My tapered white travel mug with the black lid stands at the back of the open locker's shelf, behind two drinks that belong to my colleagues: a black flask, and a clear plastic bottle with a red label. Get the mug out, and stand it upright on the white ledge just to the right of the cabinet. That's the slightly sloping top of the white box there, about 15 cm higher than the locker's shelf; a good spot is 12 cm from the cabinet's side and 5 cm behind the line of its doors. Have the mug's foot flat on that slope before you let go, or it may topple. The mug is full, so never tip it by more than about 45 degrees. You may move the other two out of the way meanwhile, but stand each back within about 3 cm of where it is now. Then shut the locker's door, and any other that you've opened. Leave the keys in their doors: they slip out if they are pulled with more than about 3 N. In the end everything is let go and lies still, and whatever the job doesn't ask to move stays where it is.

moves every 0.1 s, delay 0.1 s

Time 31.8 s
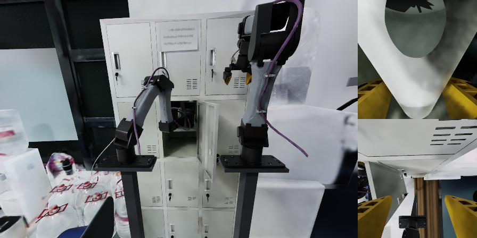C513 R581494417502588547600500494093 L496554468503506600600502497078

L494487466501486498490
L494487467500486498490
L495487468500486498490
L494488468501486497490
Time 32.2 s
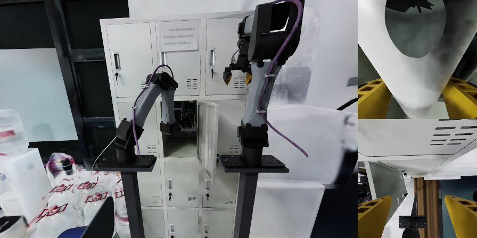C513 R581494417502588547600500494093 L497554458493507600600503506078

L494488467501486497490
L492489464501488497490
L491488462501489496490
L490478464505491493490
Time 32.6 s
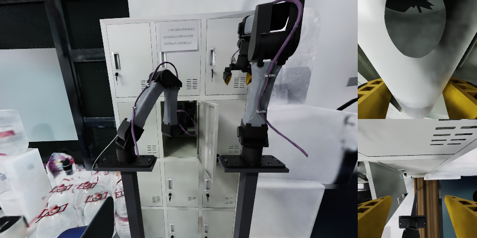C513 R581494417502588547600500494093 L497560446487514598599510512078

L491469466508491490490
L492468466509492488490
L492470465509493488490
R492498499507496501500 L494465473508501488490
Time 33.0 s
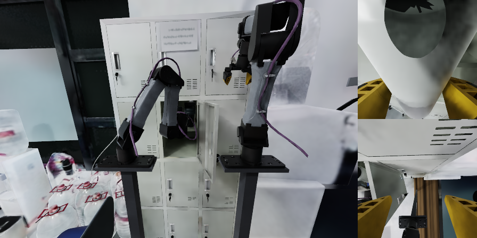C513 R581494417502588547600500494093 L497559435486515598599511512078

R485496499513491502500 L496459481507509488490
R477492498520487503500 L499451490507516487490
R473484500525484504500 L507449494506522486490
R471481503528482504500 L511451496507526488490
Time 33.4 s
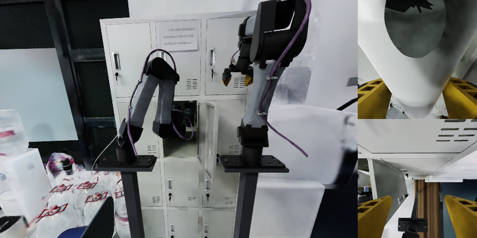C513 R577495414498583556600502501093 L494553427499517598600508499078

R470482506528481504500 L513454495508528491490
R469483507527480505500 L515457494509530493490
R468481506527480505500 L517456492509532493490
R467480505527479506500 L518452491509533493490
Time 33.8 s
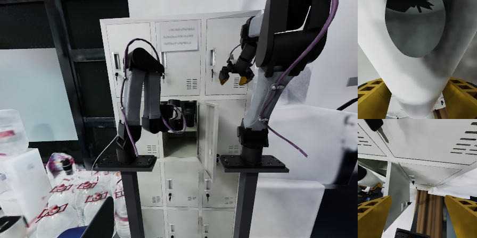C513 R571494413487571569599504515093 L494547426520518596598504479078

R466479503527478507500 L519450489509534493490
R464478501526477508500 L521451486509534494490
R464478499526477508500 L521456483508535496490
R463478496525476509500 L522458481507536497490
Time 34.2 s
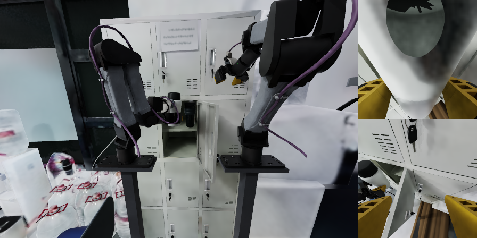C513 R562492412469554578594506532093 L496537425546514588589499454078

R462478494524475509500 L522454481507536497490
R461478492523474510500 L524445481509536496490
R460478490521474511500 L525437480511536495490
R459479487520473512500 L524433478512536494490
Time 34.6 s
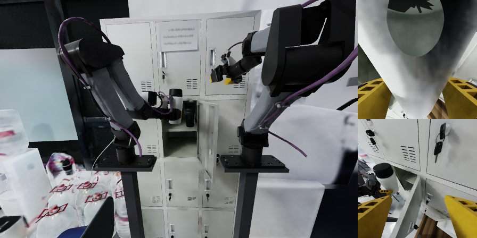C513 R553490411450537579586507551093 L499531421569517570572495430078

R458478484519473513500 L523433476512536494490
R457479482518472513500 L521431475512535494490
R458479481517473513500 L520429473513535494490
R470480484514479509500 L514441477514526495490
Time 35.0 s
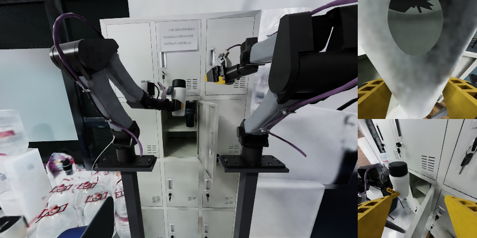C513 R542488408430519569571507570093 L504519417588513546547490412078

R474482485513481509500 L512445477513524496490
R476483485512483508500 L509451478512522496490
R474487484511482508500 L508449481512521496490
R481487486509486506500 L505457486512515496490
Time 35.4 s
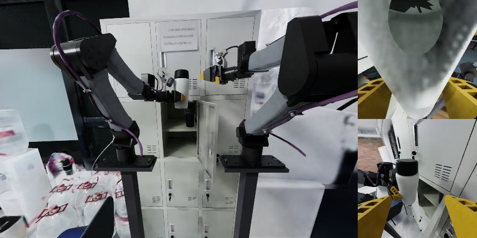C513 R534486405418505556557505582093 L509506412597508523524491403078

R485487487509488505500 L504464487511513497490
R486489488508489505500 L503468488510512497490
R486493489506489504500 L503466490511512497490
R487495490505490504500 L503466491512510497490
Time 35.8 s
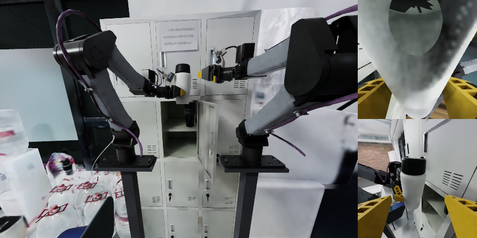C513 R531483403414499550550502586093 L510503410599507514515490402078

R489495492504492503500 L502467490512509497490
R490498492503492503500 L501469490511509497490
R491498493502492503500 L502470491511509497490
R491500493502492503500 L502471491511508497490
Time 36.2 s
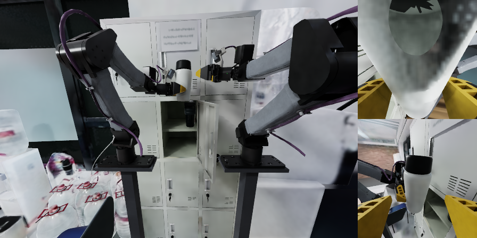C513 R528481402411494544545499590093 L511498409600506506507491401078

R492500494501493502500 L501473492511507497490
R494501494501495501500 L500476492511505497490
R496500495501496501500 L500478493511504497490
R496502496500497501500 L500479493511503497490
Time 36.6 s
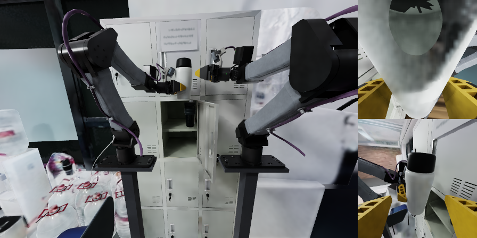C513 R527481401410492542542498591093 L511497409600505503504491400078

R496503496499497501500 L500479494511503497490
R496503496499497500500 L499479494511503497490
R498502497 L499479495510502497490
R499501498 L500482496510501497490
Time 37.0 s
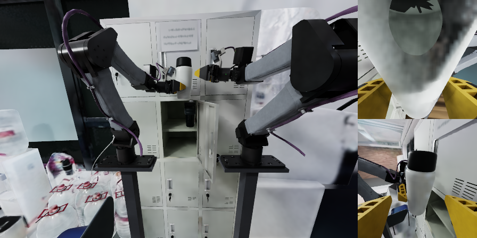C513 R526481401409491540541499591093 L511496408600505501502493400078

L500487496507501498490
L499492497505500499490
L499496499
hold
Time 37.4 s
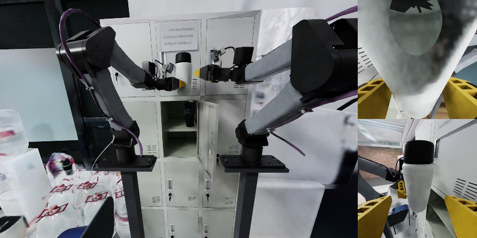C513 R526481400408491539539499592093 L511491407600502500500501400078

hold
hold
L500501501
L500502501
L500501501
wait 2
L500501501
hold
R491498504
R482496507
R476494511
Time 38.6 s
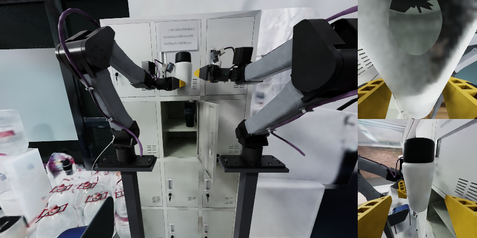C513 R524482400407492537537499593093 L511491407600502500500501400078

R477490517502504501500
R480486519504507501500
R483485519505508501500
R488482516507508501500
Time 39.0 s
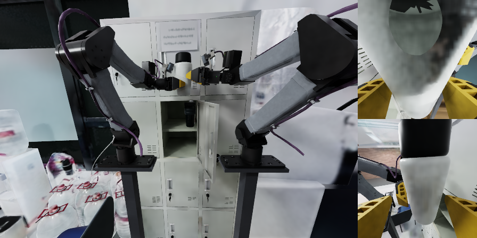C513 R514485402406494533532505594093 L511492407600503500500500400078

R491480514508508501500
R493480512508507501500
R494480510508506502500
R495479509508505502500
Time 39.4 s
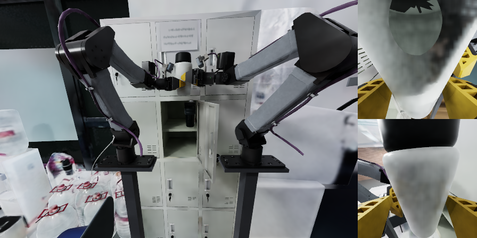C513 R510486406407496535535506593093 L511492407600503500500500400078

R496478508509505502500
R495479508508504502500
R495480508508504502500
R496481507507504501500
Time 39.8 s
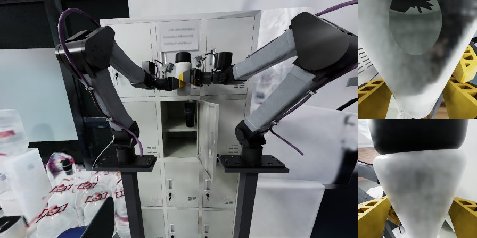C513 R508485406407495536535505593093 L511492407600503500500501400078

R499483506507504501500
R501484505507504501500
R501485505506504501500
R502485505506504501500
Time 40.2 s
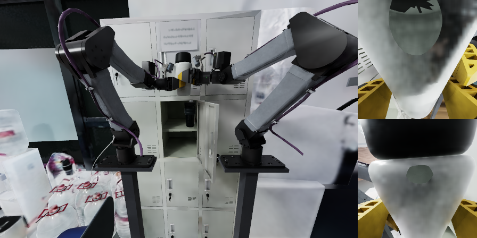C513 R507484407407495536536504593093 L511492407600503501501501400078

R502485505506504501479
R502486504505503501479
R501489502504502501489
R501491501504502501490
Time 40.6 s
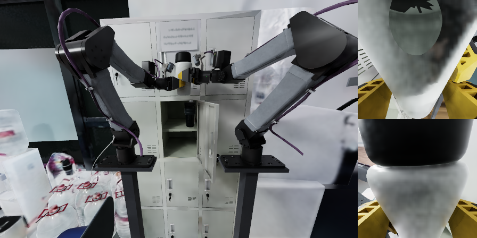C513 R507483408407494537537502593083 L511491407600502501501501400078

R501492502503502501490 L500503500
R501493502503502501490 L500503501
R501493502502502501490 L500504501
R501494502502502501490 L500504501
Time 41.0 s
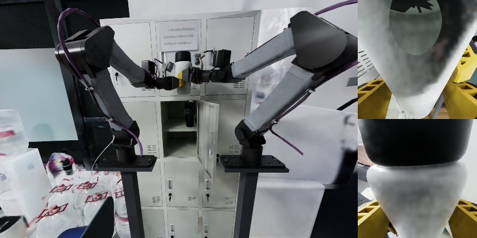C513 R507482408407494537537501593083 L511491407600502501501503400078

R501494502 L500504500
R501495502 L500505500
R502495502 L500505501
R502495502 L500505501
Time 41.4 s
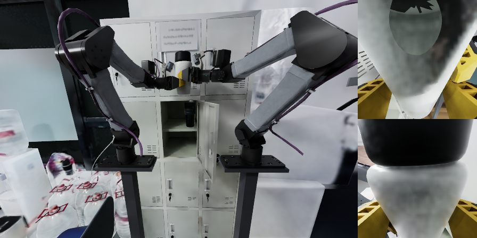C513 R507482408407494537537501593083 L511490407600502501501503400078

R502495502 L501504501
R502495502 L501504501
R502495502 L500504501
R502495501 L500504501
R502495501 L500504501
R502495501 L500504501
R502495502 L500504501
R501495501 L500504501498500500516
R501495501 L500504501498500500516
R500497499 L500504500498500500511
R497508492498494499490
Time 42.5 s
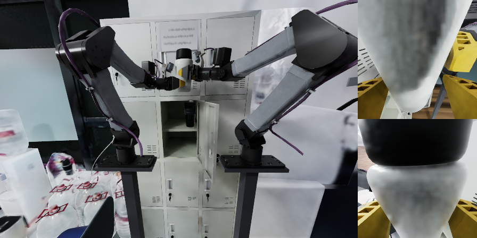C513 R508478410410490543543498590083 L511491408600502502502500400092

R495514491497493498490 L500499498
R495514491497493498490 L500498498
R495514491496493498490 L500498498
R496514492496494498490 L500498498
